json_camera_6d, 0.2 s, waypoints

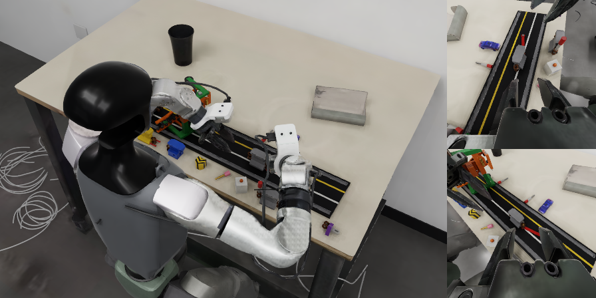R 129 23 1098, -13 -17 98, 99 -12 11, 38. L 16 -12 1158, 67 62 40, -29 72 -63, 32. Camera 923, 0 -68 -73
{"right": {"position": [0.129, 0.023, 1.098], "rotation": [-0.101, -0.978, -0.185, 0.986, -0.123, 0.113], "gripper": 0.038}, "left": {"position": [0.016, -0.012, 1.158], "rotation": [0.681, -0.305, -0.666, -0.290, 0.723, -0.628], "gripper": 0.032}}

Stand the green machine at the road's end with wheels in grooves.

{"right": {"position": [0.098, 0.009, 1.118], "rotation": [-0.155, -0.968, -0.196, 0.959, -0.195, 0.204], "gripper": 0.038}, "left": {"position": [-0.018, -0.027, 1.143], "rotation": [0.636, -0.401, -0.659, -0.185, 0.750, -0.635], "gripper": 0.033}}
